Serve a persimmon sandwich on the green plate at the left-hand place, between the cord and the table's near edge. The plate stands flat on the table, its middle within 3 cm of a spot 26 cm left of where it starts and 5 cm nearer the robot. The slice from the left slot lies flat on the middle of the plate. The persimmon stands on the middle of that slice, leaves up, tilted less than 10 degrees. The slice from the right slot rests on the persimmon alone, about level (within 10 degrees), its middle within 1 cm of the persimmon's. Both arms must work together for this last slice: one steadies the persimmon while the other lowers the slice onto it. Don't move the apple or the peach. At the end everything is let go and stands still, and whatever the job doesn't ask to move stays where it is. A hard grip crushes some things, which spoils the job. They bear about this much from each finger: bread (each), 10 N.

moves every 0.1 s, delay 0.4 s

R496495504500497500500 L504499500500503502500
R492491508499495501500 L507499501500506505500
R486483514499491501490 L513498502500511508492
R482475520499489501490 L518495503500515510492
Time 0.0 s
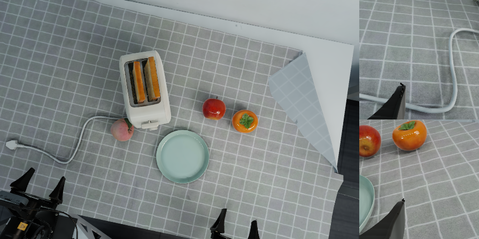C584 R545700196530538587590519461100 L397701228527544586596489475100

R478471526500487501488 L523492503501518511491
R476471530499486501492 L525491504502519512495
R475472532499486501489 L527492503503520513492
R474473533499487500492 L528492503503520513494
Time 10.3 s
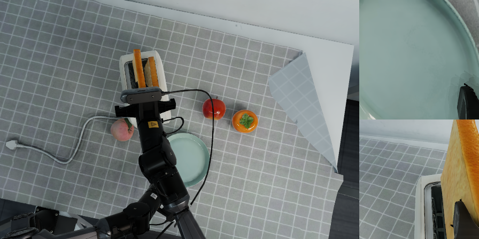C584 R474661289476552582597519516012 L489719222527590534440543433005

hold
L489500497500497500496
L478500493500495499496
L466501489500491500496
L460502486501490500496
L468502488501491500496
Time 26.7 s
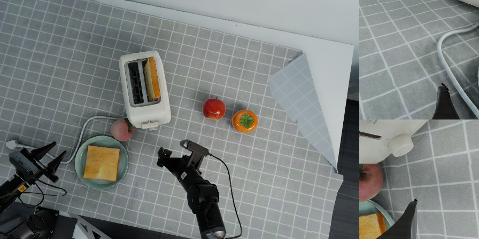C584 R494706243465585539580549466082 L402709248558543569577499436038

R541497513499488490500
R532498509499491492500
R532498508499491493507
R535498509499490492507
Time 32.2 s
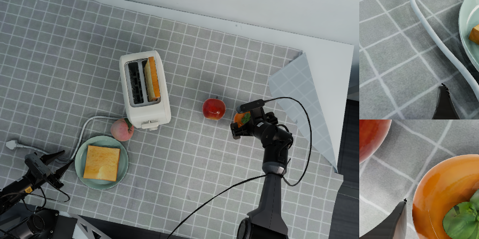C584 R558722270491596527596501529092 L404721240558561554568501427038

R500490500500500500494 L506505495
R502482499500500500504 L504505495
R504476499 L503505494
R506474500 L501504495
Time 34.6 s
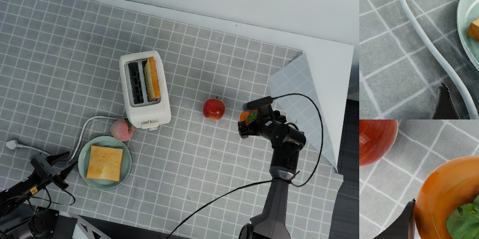C584 R559709270490596527595502530084 L407723239557562553569499427038

R483491487 L496498501
R470490484499499499500 L494494503
R461492485498498499500 L492490505502500499500
R460495488499497499500 L491489507
R459497489499497499500 L494487508504498498500
R459499490 L496484510505496496500
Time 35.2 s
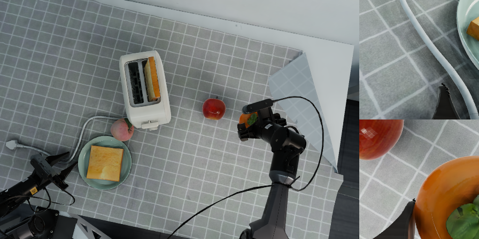C584 R557707267490596527596502529084 L407723239558562553568499427038

R457499490499498499500 L497483512506495495500
R467500493 L498486510505496496500
R467501492499498500500 L497485511505496496500
R463502491 L496483512506494496500
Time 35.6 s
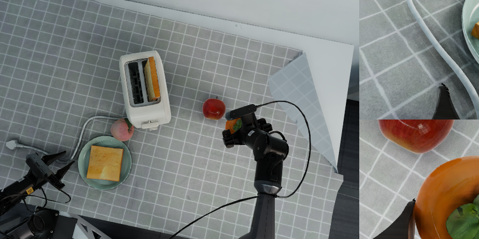C584 R545703263490596525595501531084 L405721240558561554569499428038

R459502489499498499500 L496480514507493495500
R466502492 L496483512506494495500
R466503492 L497489508504496496500
R464503491500499500500 L498493505503498498500
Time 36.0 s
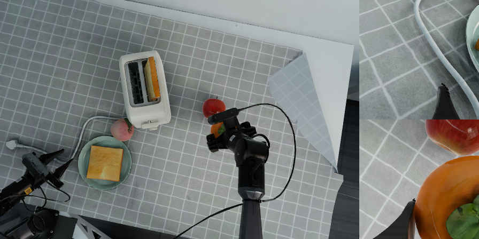C584 R533702259490597524594501533084 L405717242558557558571499430038

R459504490500499500500 L499494503
R467503492 L499495503
R466504492500498500500 L499495503
R463504491 L499496502
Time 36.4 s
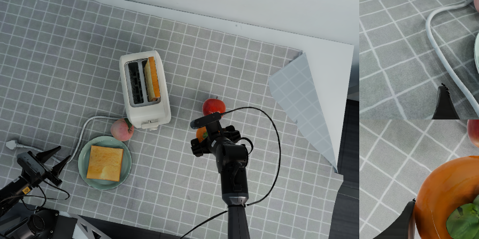C584 R522702256491597522594501535084 L404714244557552563575499434038

R459504489500498500500 L499497502
R467504491 L499498502
R467504491
R463504491500498500500
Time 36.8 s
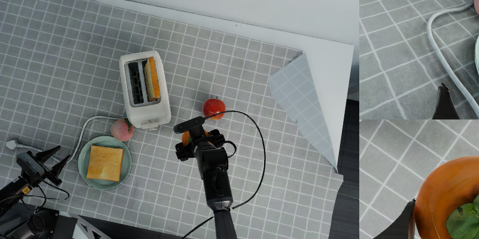C584 R510702253491597522593501536084 L404713245557551564575499434038

R458504489
R467504492
R466504493
R462505493500498500500
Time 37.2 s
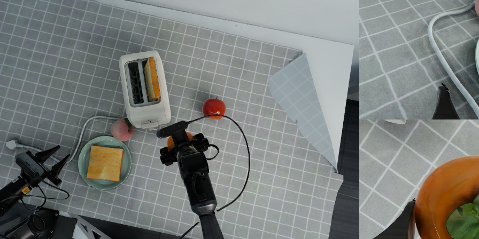C584 R499702250490597521593501537084 L404713245557551565575500434038

R457506492
R466506493
R467507492500498500500
R464507491
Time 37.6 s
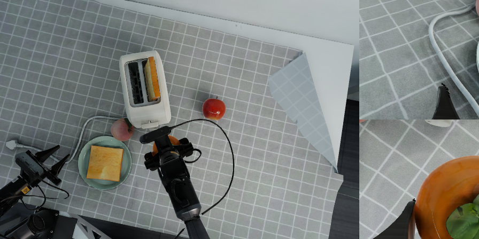C584 R488702247490597521592501538084 L403713245557551565575500434038

R458507490500498500500
R466507492
R466507491500498500500
R464508491500497499500
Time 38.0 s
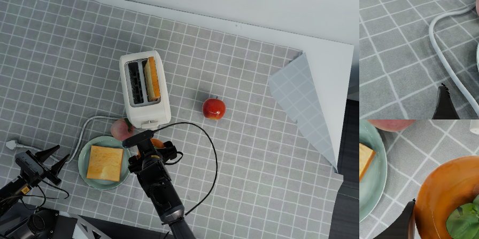C584 R476703244489597522592501539084 L403713245557551565575500434038

R458508490
R467508491
R467509491500498500500
R464510491500497500500
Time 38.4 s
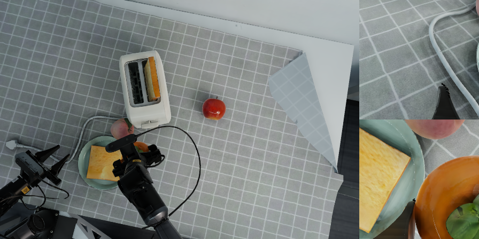C584 R465704242488597522591502541084 L403713245557551565575500434038

R461510491501497499500
R467509491
R473511492
R477512494501498499500
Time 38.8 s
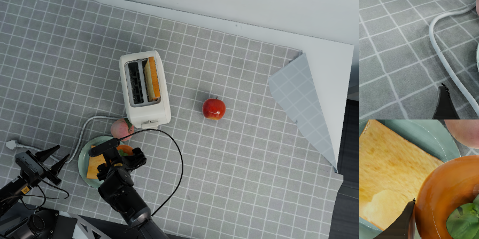C584 R453705239487597523590502543084 L403713245557551565575500434038

R479513494
R482512495
R484510496
R486508497501498500500
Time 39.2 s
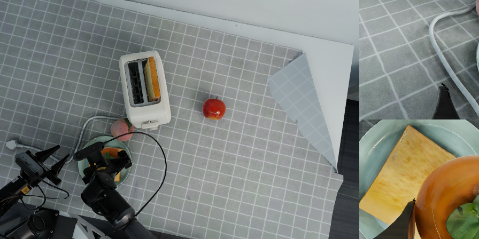C584 R443707237487596524590501544084 L403713245557551565575500434038

R487507497
R488507497
R488508497
R488508496501498499500
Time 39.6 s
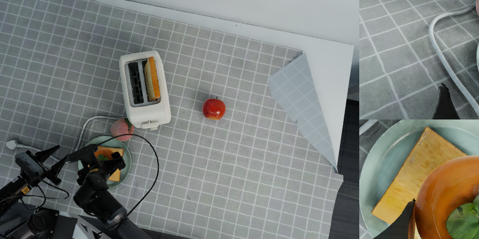C584 R438709236487596524589501545084 L403713245557551565575500434038

R491507497
R493506497
R496505498
R497504498
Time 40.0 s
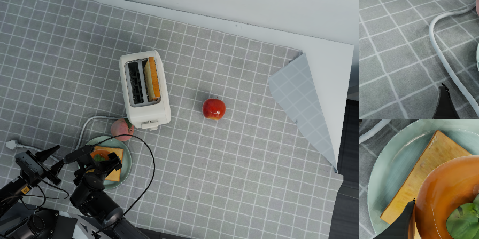C584 R435710236487596524589501546084 L403713245557551565575500434038

R497505497
R497505497
R498504498
R498503499
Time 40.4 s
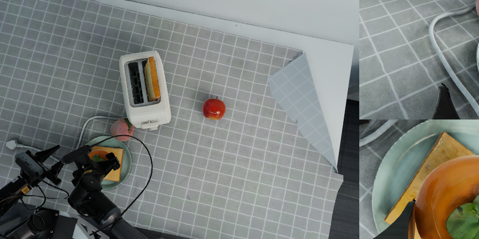C584 R434711236487596525589500546084 L403713245557551565575500434038

hold
hold
hold
hold
R501504499
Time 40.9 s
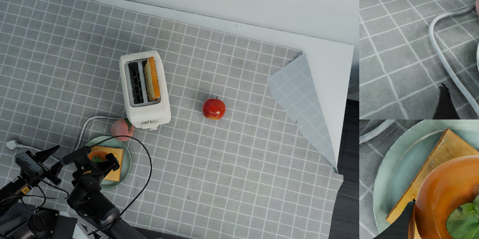C584 R433712235488596525588499547084 L403713245557551565575500434038

R503509499
R503512498
R503512498
R502508499
R502506499
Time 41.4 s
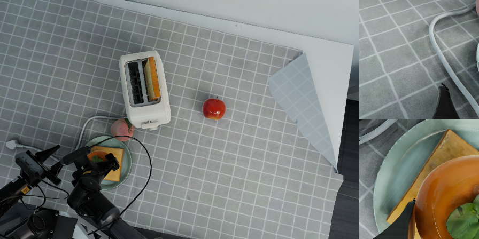C584 R433713235487596525588499547084 L403713245557551565575500434038

R502505499
R502504499
R502503499
R503503499
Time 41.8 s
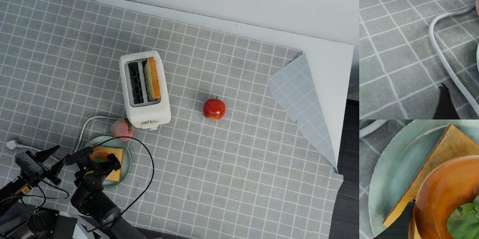C584 R433716235487596525588500547084 L403713245557551565575500434038

R503503499500500500517
R502503499500500500517
R502501499500500500510
hold
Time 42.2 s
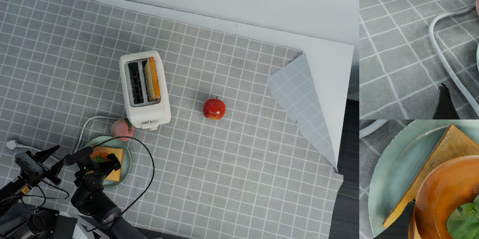C584 R433716235487596525588500547084 L403713245557551565575500434038

R500498501
R500498501
R501491498
R503484496
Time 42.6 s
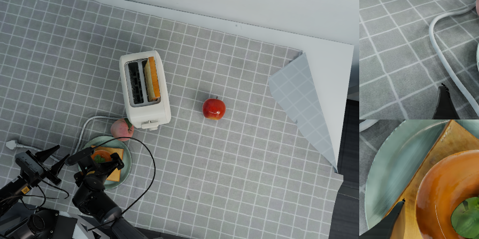C584 R434717234487596525588499547099 L403713245557551565575500434038

R505472492 L503501498500502500509
R507465488 L505501496500504500509
R505473489 L505501497500504500500
R510474501502502501478 L508502494500506499517
R517475511505504504477 L510502492500508499517
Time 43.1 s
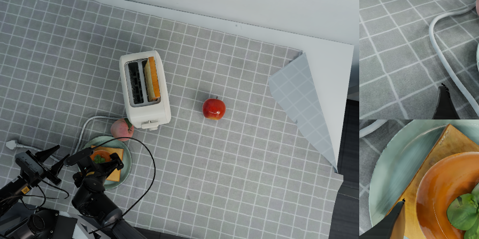C584 R434714234486595526588500547099 L403713245557551565575500434041

R522474517506506505489 L512502491501509499508
R527475524508507506484 L513502489501510499521
R529477527509508506485 L515503488501511498521
R529478528510507506493 L516503487501511498510
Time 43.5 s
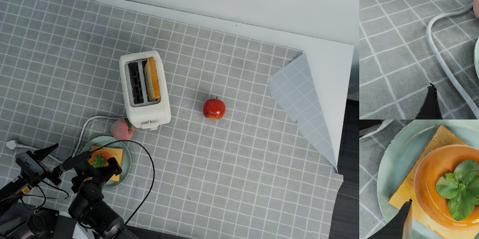C584 R436704232485595528588500547083 L404713245559550564574499433059

R529478528510507506486 L516503487501511498514
R529478528510507506486 L516503486501511498514
R529478528510507506493 L516503486500511498507
R530479528510507507485 L516503486500512499500
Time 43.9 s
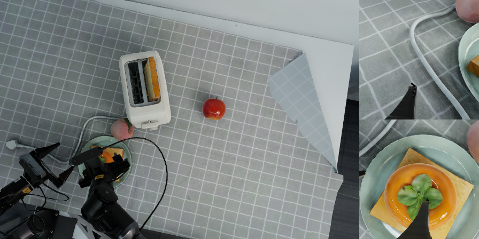C584 R444696239481591537592502540063 L407713242564548559568499427084

R530479529510507507486 L515503487500512499500
R529479528510506507493 L514502488500512498500
R529479529510506507495 L513502489501511498500
R529479529510506507495 L512502489501511498500
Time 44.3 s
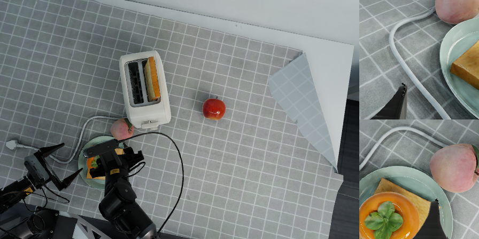C584 R454688248478585549594505533045 L411714240571547553560499420097

R529479529510506507500 L512502489501511498500
R529480530511506507500 L512502490501511498500
R529481530511506507500 L512502489501512498500
R526483527510505507500 L511502490501511498500
